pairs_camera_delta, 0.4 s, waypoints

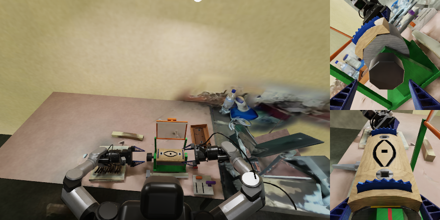R 116 304 1009, -97 14 20, 2 -78 63, 84. L -146 318 1037, 100 3 0, -3 100 9, 74. Camera 1077, 3 -70 -71

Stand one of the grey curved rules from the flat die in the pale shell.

R: position x=+0 y=+0 z=+0 rotation rx=+0.0 ry=-0.1 rz=+0.1 grip=-24 | L: position x=-36 y=-15 z=-4 rotation rx=-8.3 ry=-11.8 rz=-7.6 grip=+1
